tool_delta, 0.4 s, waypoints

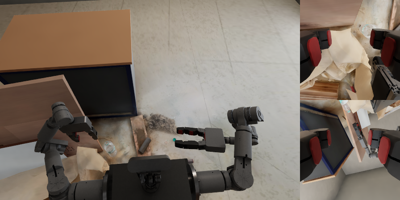R 178 1136 423, -97 18 14, -21 -45 -87, 106. L -463 1221 449, 1 100 1, 100 -1 8, 106. Camera 1619, -1 85 53, 100 1 0

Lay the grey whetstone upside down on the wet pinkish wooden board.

R497501505499500498500 L515623568514490527500
